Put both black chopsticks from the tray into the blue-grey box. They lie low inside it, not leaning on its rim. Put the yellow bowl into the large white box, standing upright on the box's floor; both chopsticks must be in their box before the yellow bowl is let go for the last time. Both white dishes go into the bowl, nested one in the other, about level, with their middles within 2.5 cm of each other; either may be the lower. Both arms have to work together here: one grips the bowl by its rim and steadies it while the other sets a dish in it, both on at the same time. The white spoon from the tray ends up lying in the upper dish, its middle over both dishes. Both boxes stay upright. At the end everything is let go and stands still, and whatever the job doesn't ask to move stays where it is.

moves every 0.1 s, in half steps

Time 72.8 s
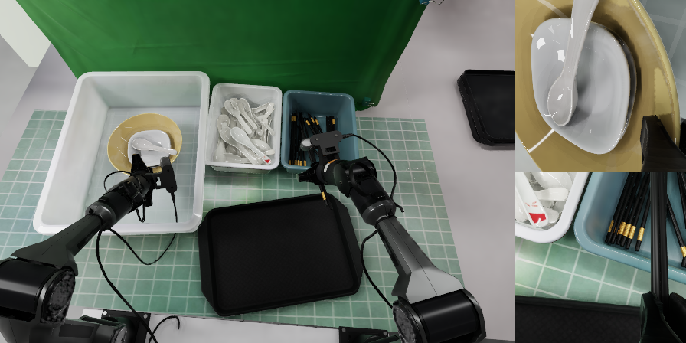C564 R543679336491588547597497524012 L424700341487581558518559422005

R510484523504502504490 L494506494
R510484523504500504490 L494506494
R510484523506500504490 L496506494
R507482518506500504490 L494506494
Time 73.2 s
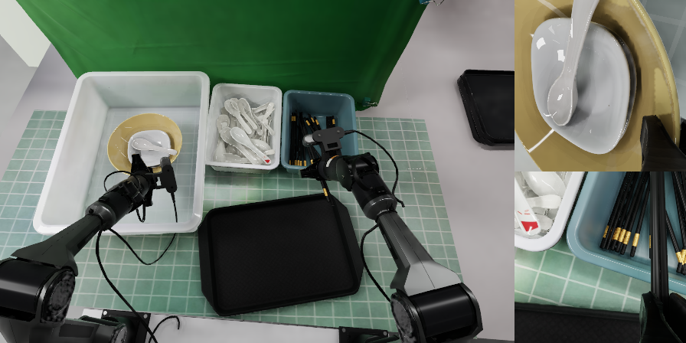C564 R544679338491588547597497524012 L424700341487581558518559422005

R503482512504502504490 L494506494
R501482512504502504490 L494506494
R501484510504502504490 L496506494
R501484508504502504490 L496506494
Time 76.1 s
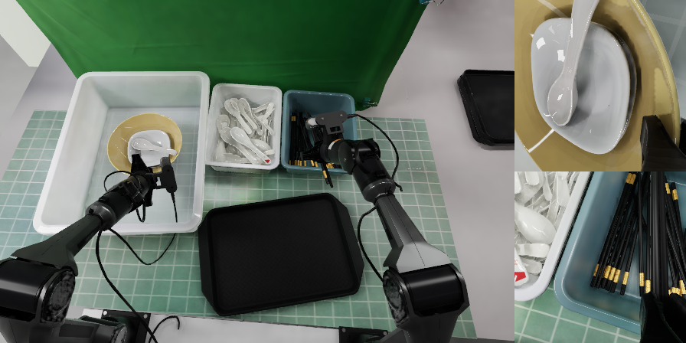C564 R546677352489583554597498523012 L424700341487581558518559422005

R510512586512502501490 L498504496
R514516585512502501490 L498504496
R516518585512500501490 L496504496
R518520583512500501490 L496504496
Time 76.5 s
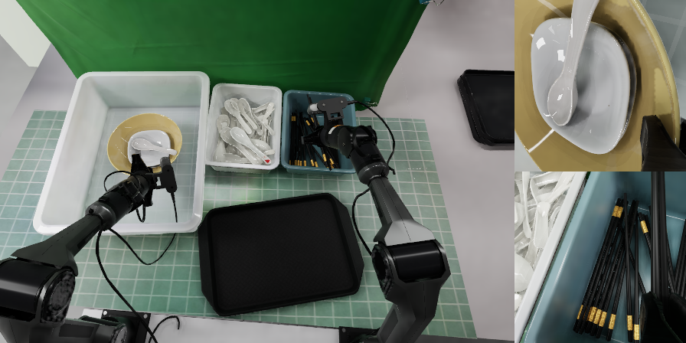C564 R548679366489579560598497522012 L424700341487581558518559422005

R517536573506500500490 L498504496
R517550567 L498504496
R511548547498500498490 L498504496
R508554528490500499490 L496504496
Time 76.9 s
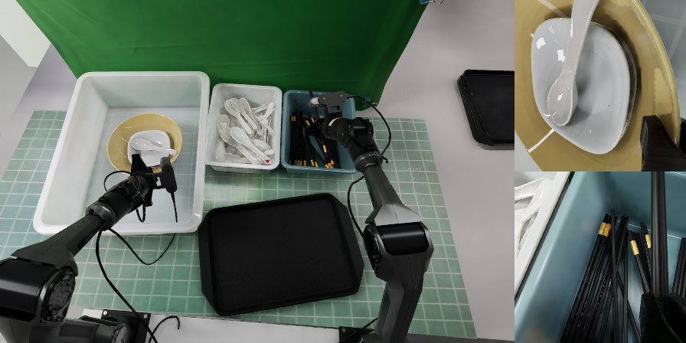C564 R551686377489578561598497521012 L424700341487581558518559422005

R503560516484500497490 L496504496
R500566506480498497490 L498504496
R502570498478498498490 L498504496
R502550494482500497490 L498504496
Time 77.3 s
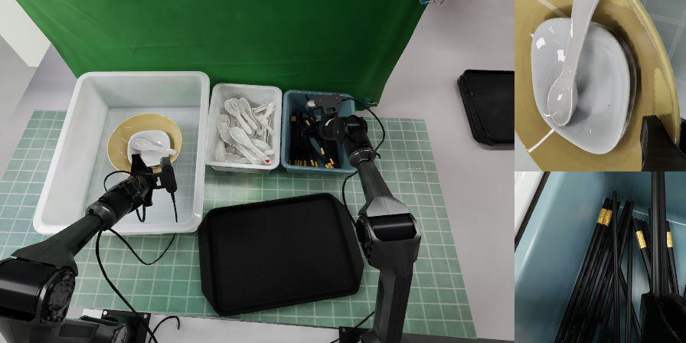C564 R551695378489583554597498523012 L424700341487581558518559422005

R502546494484500497490 L498504496
R502540496486500497490 L498504496
R502542496486500497490 L496504496
R502534494488500497490 L496504496
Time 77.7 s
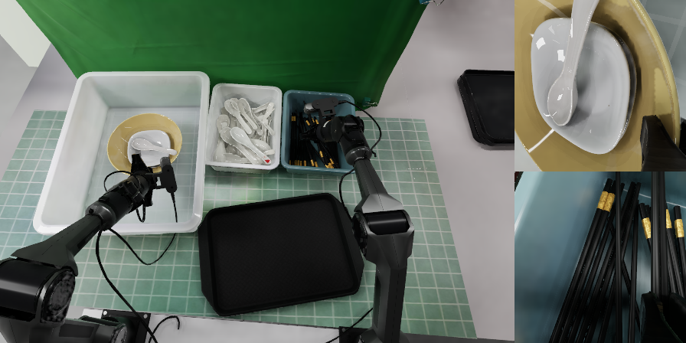C564 R551701378489587549597499523012 L424700341487581558518559422005

R503530492488500497490 L496504496
R503528492490500497490 L498504496
R502526494490500499490 L498504496
R504528494490500499490 L498504496
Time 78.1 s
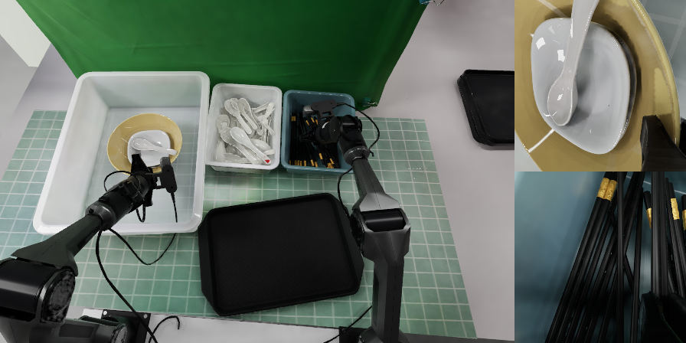C564 R551704378490589545597499524012 L424700341487581558518559422005

R502528494490500497490 L498504496
R503528492490500497490 L498504496
R503524492492502499490 L498504496
R502518494494502498490 L498504496
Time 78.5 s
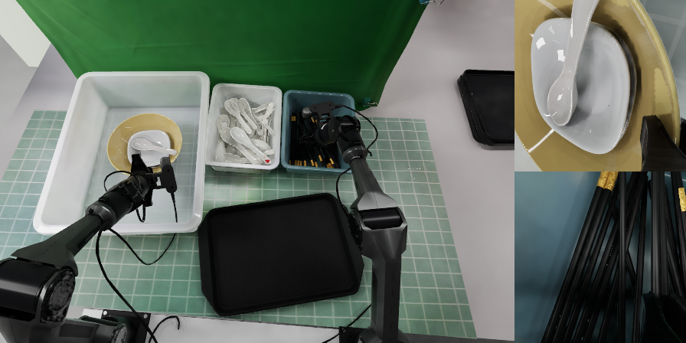C564 R551707378490590543597499524012 L424700341487581558518559422005

R502512496 L498504496
R502510496 L496504496
R502510494 L496504496
R502510494 L498504496
R502510494 L498504496
R502508494 L498504496
R502510494 L498504496
R502510494 L498504496
R502510494 L498504496
R502510494 L496504496
R502510494 L496504496
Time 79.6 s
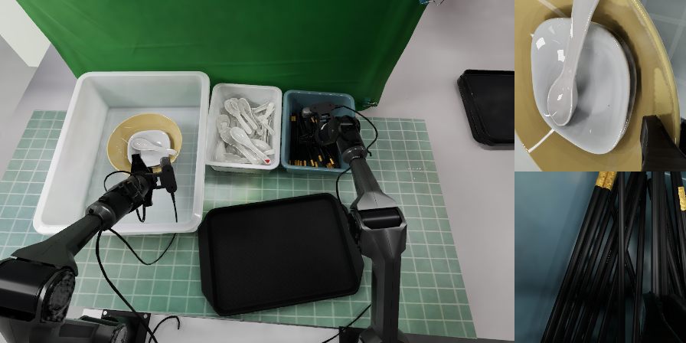C564 R551707378490590542597499524012 L424700341487581558518559422005

R502508494 L498504496
R500506496 L498504496
R500504498 L498504496
L498504496
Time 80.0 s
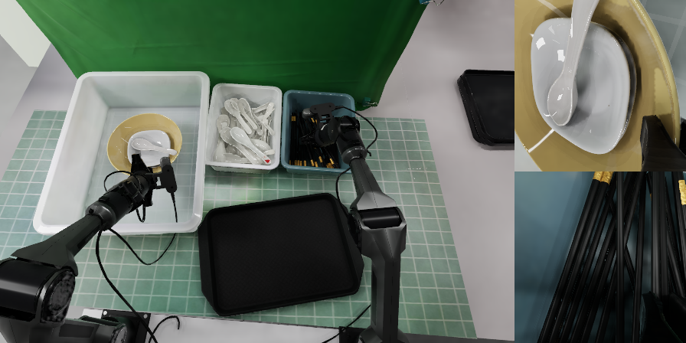C564 R551708377491591541597499523012 L424700341487581558518559422005

L498504496
L498504496
L498504496
L498504496
L498504496
L498504496
L498502496
L498504496
L498504496
R498500498500500500520 L498502498
R498500498500500500520 L498502498
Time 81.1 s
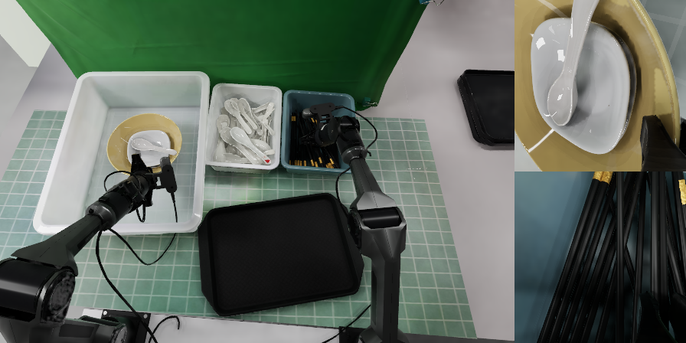C564 R551708377491591541597499523023 L424700341487581558518559422005

R498500498500500500514 L498504498
L498504498
hold
L500504498
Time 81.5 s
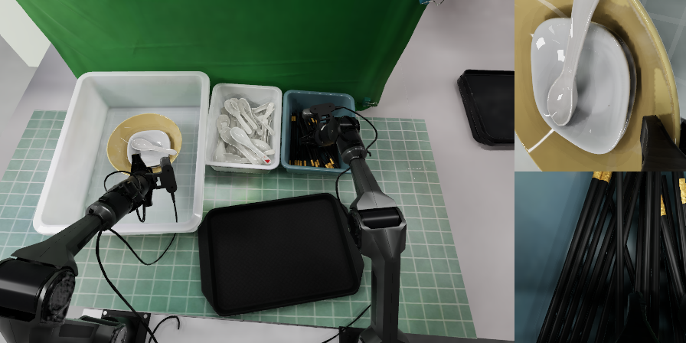C564 R551708377491591541597499523030 L424700341487581558518559422005

L498504498
R500458494 L498502498
R501418488 L500502498
R500390478508498503500 L498502498
R496372472516496505500 L498502498
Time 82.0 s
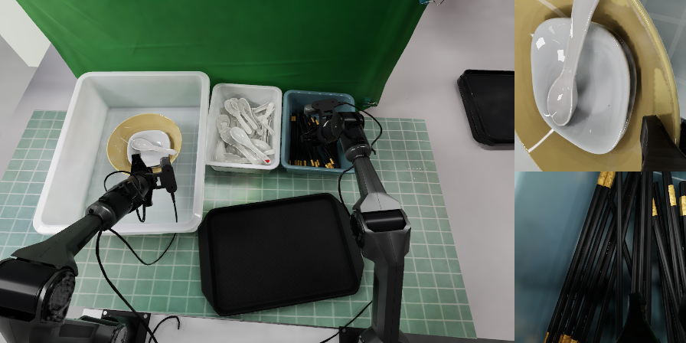C564 R551698374491591541597499524030 L424700341487581558518559422005

R495392462522496506500
R495418458525496508500
R501442456525498508500 L500504498
R505456458524500506500 L498502498
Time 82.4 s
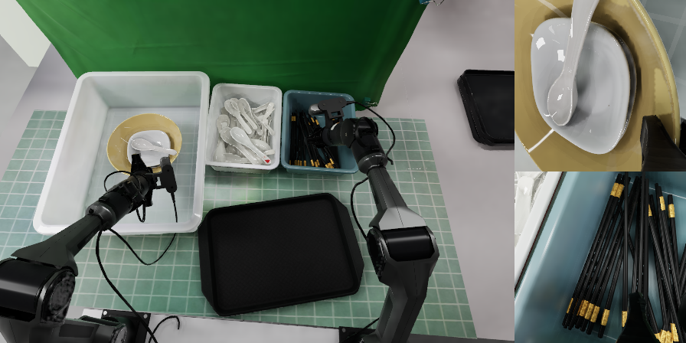C564 R550686365487586550597500525030 L424700341487581558518559422005

R508462467522502504500
R510466475518502503500
R511472479516502503500
R511476481514502503500
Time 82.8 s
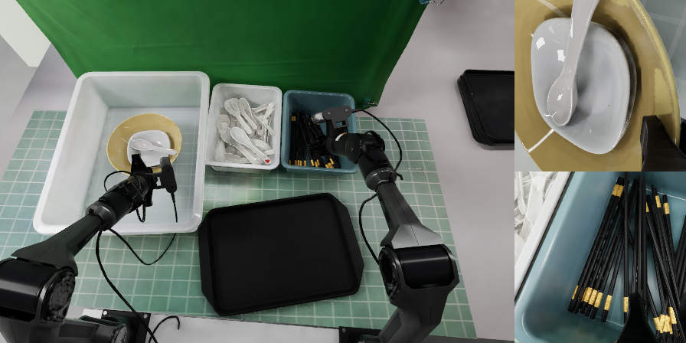C564 R551683359486581556597499525030 L424700341487581558518559422005

R509478487512502503500
R509480491510502501500
R509480491510502501500
R509482491510502501500
